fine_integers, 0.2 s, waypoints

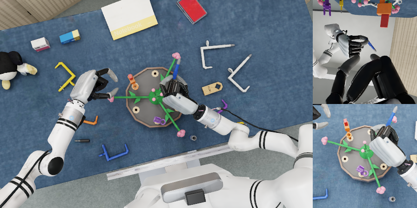R 378 -57 238, 89 -5 -45, 21 93 31, 9, tips -19 104 110, -36 114 135, -30 83 79, -44 83 63, -60 81 54. L 391 135 256, -14 -97 -19, 99 -12 -8, 21, tips 16 99 119, 42 119 139, 32 81 77, 43 81 61, 56 86 48. Camera 225 42 1008, 10 -2 -99, -24 -97 0
37791,-5725,23806,4155,20016,1880,881,-1866,10434,10971,-3632,11406,13484,-3050,8270,7914,-4422,8342,6320,-6017,8102,5402,39058,13462,25622,14169,13397,-12596,2120,1647,9866,11862,4172,11885,13894,3164,8051,7668,4277,8074,6132,5600,8597,4835

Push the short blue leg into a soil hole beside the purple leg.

37160,-5778,23406,4944,21621,3017,0,-1871,10427,10986,-3633,11413,13487,-3050,8270,7914,-4422,8342,6320,-6017,8102,5402,38752,15594,25222,14466,13449,-12260,2715,1616,9907,11788,4172,11798,13864,3164,8051,7668,4277,8074,6132,5600,8597,4835
